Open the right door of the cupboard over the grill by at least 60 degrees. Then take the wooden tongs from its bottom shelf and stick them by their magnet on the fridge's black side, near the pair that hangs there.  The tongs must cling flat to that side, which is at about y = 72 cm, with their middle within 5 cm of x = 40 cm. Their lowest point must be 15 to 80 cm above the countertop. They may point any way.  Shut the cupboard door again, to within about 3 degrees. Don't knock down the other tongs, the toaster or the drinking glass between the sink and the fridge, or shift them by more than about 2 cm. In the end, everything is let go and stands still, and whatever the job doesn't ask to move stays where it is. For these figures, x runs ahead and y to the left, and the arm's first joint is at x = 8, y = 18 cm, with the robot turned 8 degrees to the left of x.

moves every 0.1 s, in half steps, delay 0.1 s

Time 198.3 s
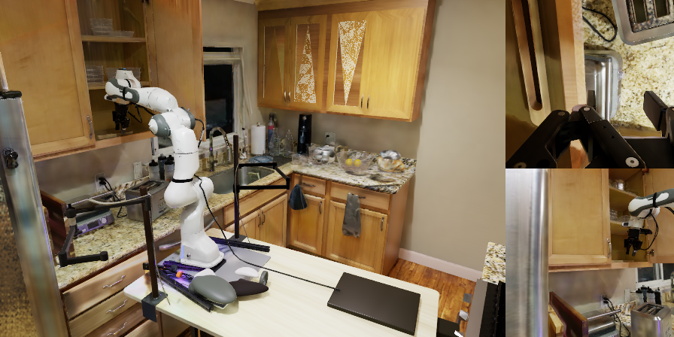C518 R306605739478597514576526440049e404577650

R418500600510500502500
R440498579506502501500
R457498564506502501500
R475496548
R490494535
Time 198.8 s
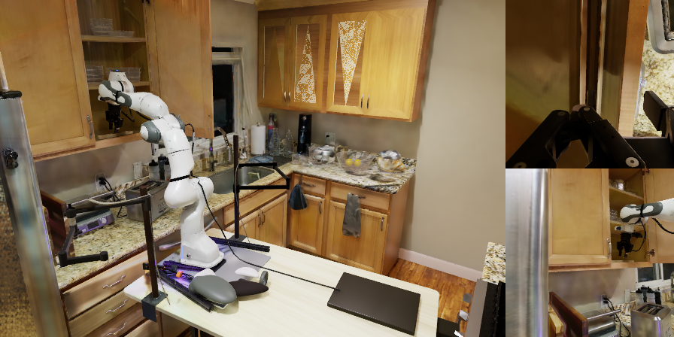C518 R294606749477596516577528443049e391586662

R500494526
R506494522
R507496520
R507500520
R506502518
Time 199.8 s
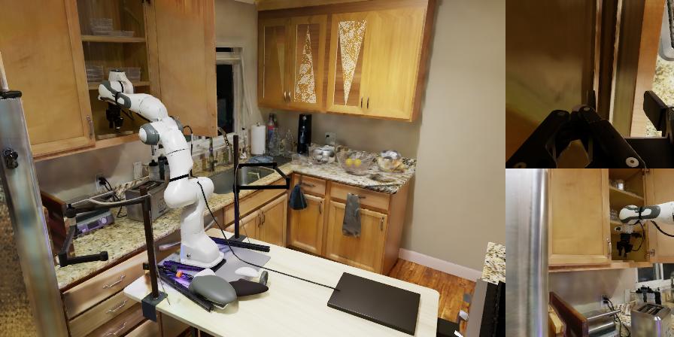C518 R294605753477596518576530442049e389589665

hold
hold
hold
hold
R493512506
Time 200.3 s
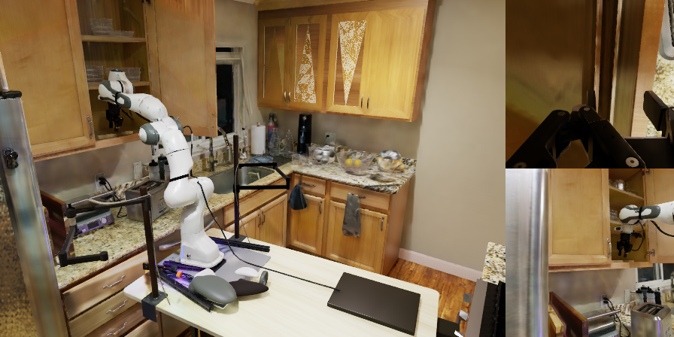C518 R294605753477596518576530442049e388590665

R485524515
R481534518
R479540519499500497500
R480536517
R481530514500500500500
R485524511
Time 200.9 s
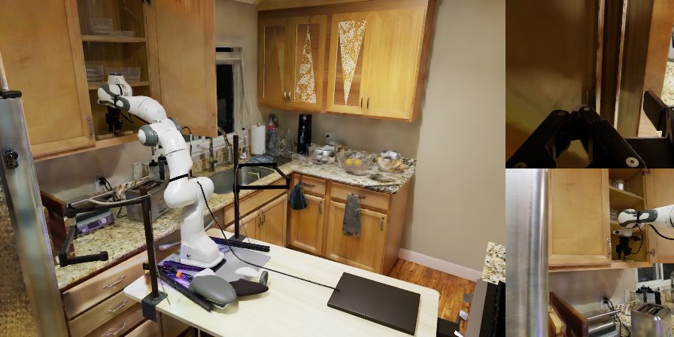C518 R292613755480597516577526441049e387592667

R487518510
R487516510
R489518511
R490518509
R491518507
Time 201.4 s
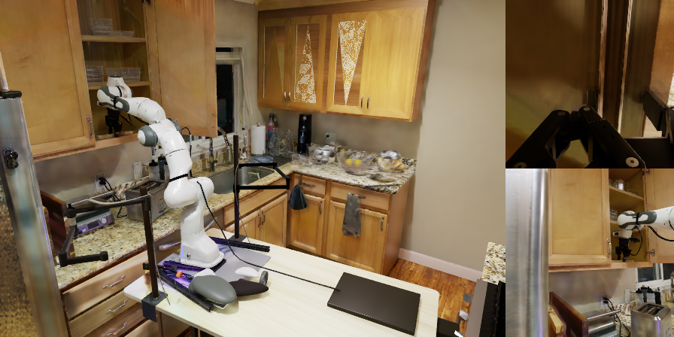C518 R291613755479596516576526441049e386592667

R493518506
R496516505
R497514503
R497514503
R499512502
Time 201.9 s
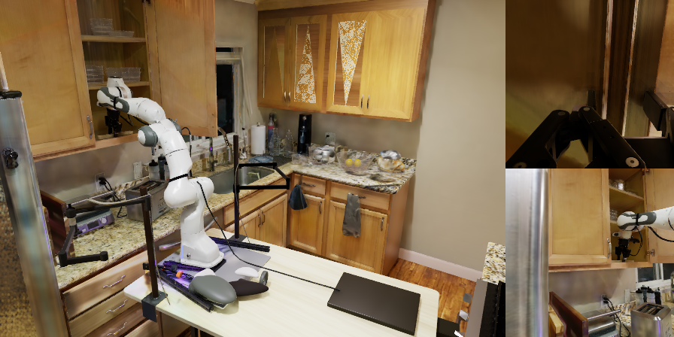C518 R291614756478596517576528441049e386592667

R500512500
R503514499
R503514499
R503514499
R501514498
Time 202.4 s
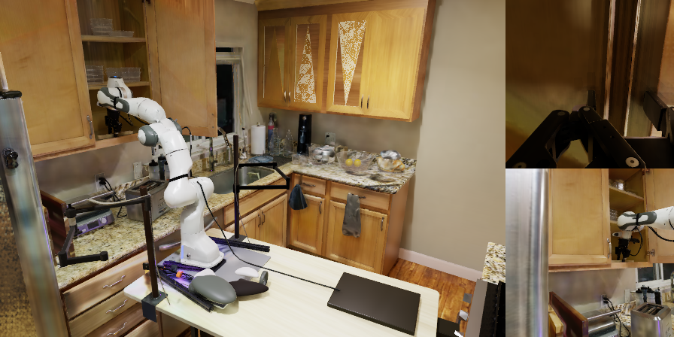C518 R290614756478596518576529442049e387591667

R503514499
R503514499
R503508499
R503500499
R503502499499498497460
R501502498499498497460
R501502498497498497460
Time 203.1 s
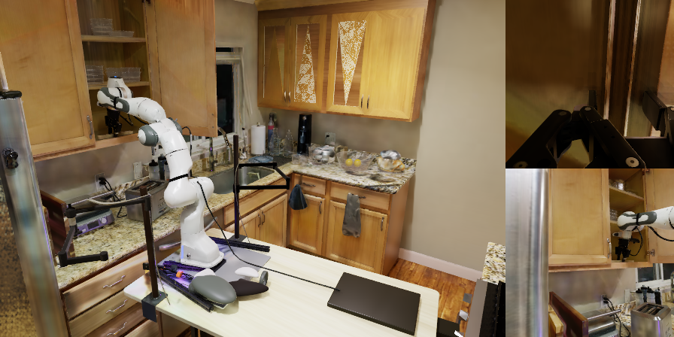C518 R290614756478596518576529442033e387591667

R503502499497500497463
R503502499496500498473
R503502499496500498473
R502492501498500499473
R502482501501500503490
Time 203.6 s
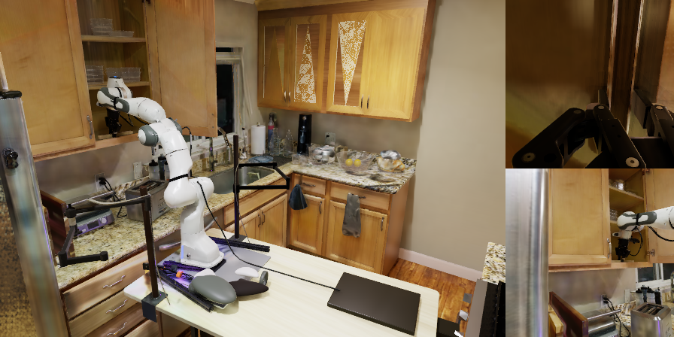C518 R290614756478596517576528442027e387591667

R499470502
R499458502504500506490
R511444489504500506490
R524436480504500506490
R550436458
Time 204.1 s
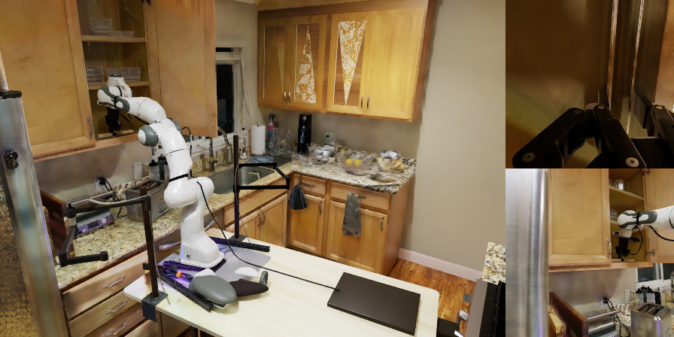C518 R291611756477595519576530442027e388590666

R575438441
R597448422
R609460412
R603472416
R593484425503496503490
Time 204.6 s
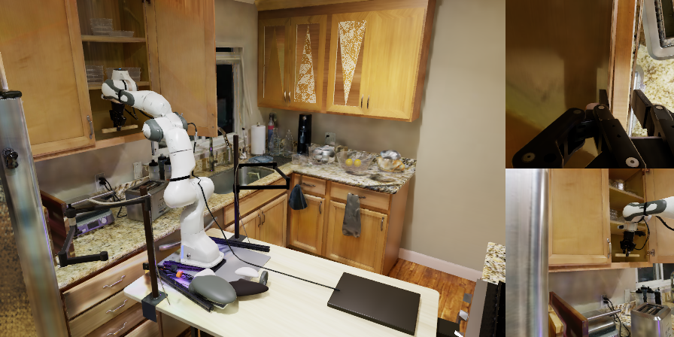C518 R304602747478596518575529441027e398582657

R571492441504496506490
R552498455504496506490
R532498470504496506490
R518496484503496508490
R508492492505496509490
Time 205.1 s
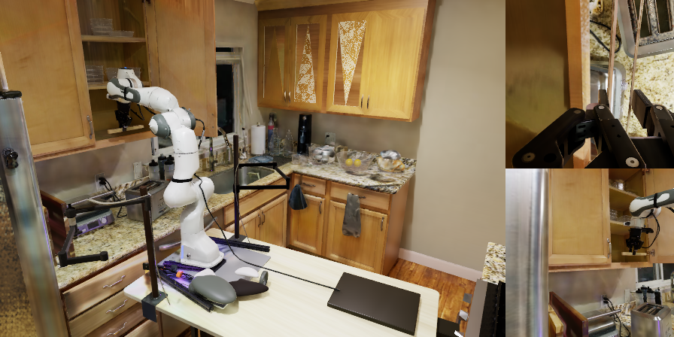C518 R313602739479596518576528441027e408575647

R503490497505496509490
R503486497505496509490
R503484497505496509490
R504484495503498508490
R503488493499498506490
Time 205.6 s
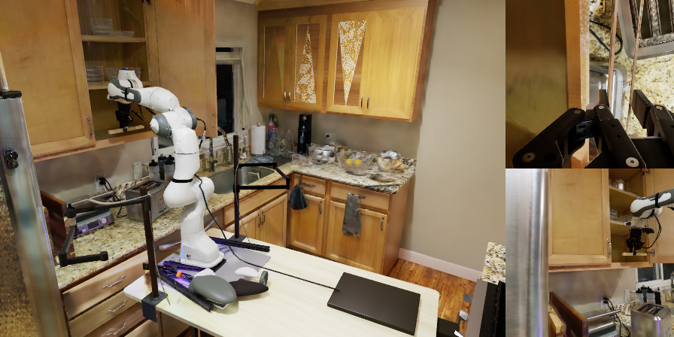C518 R314602740477595520576531442027e410575645

R501494494
hold
R497504503
R496504505
R496502505
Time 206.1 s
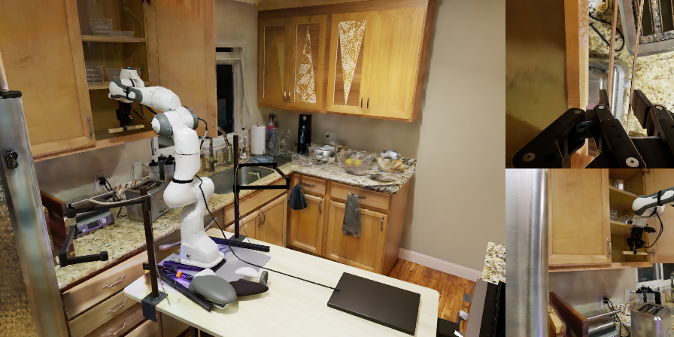C518 R314601738475595519576532443027e411574644

R496500505
R496500505
R498500506
R496500505
R496500505
R496498505
R498496506
R498496504
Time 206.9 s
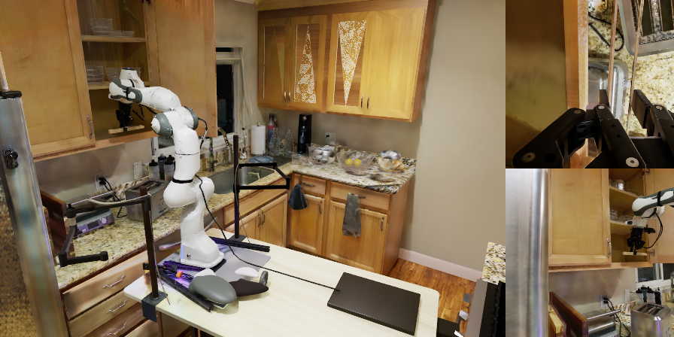C518 R314601739475595519576531442027e411574644

R499496502
hold
hold
hold
hold
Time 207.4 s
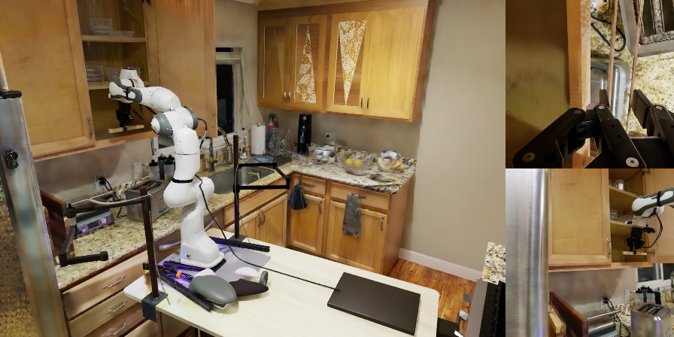C518 R314601739474595519575532442026e413574643

hold
R512500481
R523498466
R548496427
R571494389497500501490
R569494338486500507490
R559496301477498512490
R533502281465498520490
R511508276457500523490
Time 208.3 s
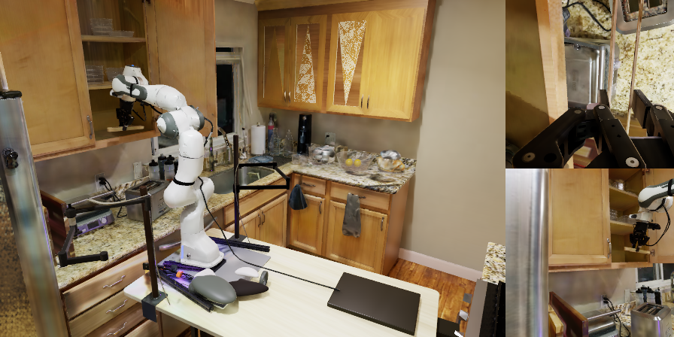C518 R319596716467594509575532442026e422572632

R496514281452500525490
R487516286450500524490
R484516289450500524490
R481514290450502526490
R480514292450502526490
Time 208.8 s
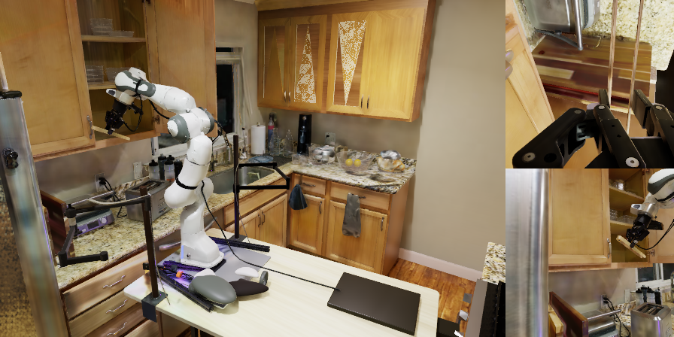C518 R312594678450584477572526436026e435573621

R479512295451504527490
R480514298451504527490
R479516300451504527490
R480516302451504527490
R481518305451504527490
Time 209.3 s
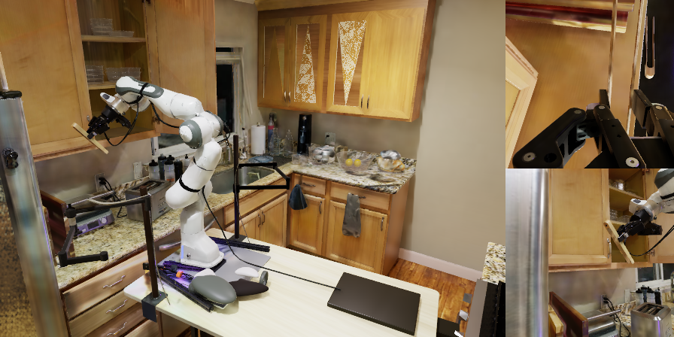C518 R303590636436556448570516431026e448577614

R482518308452504525490
R483520310452504525490
R482520312454504526490
R483520316454502526490
R483522332459502524490
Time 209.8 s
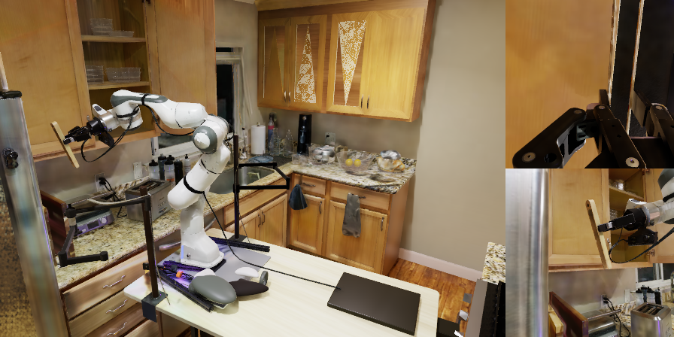C518 R296588602429524433569506428026e455579613

R482522344463502521490
R473522375474502515490
R461524398485502509490
R453524428494502504490
R446518442
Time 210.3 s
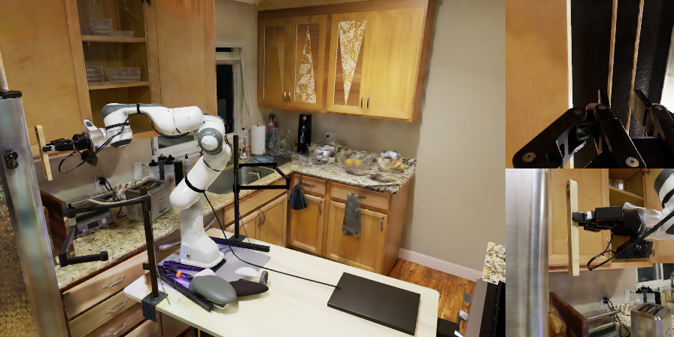C518 R291589577428502430570499428026e454579614

R453512458
R462510466
R472510475505502498490
R477510477505504498490
R482512477505504498490
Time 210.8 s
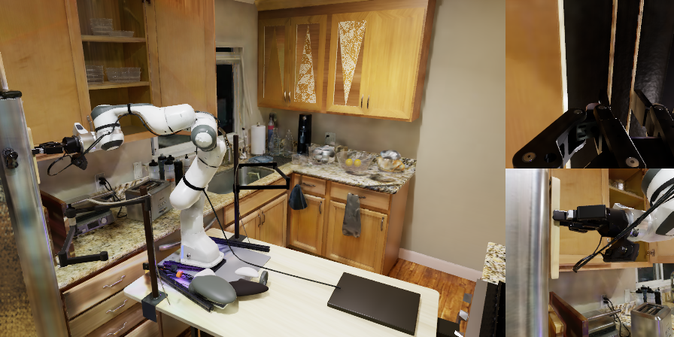C518 R285589571428501430570499428026e447576615

R484512476505504498490
R485514478505502498490
R484514480505502498490
R488512488504502500490
R491512490
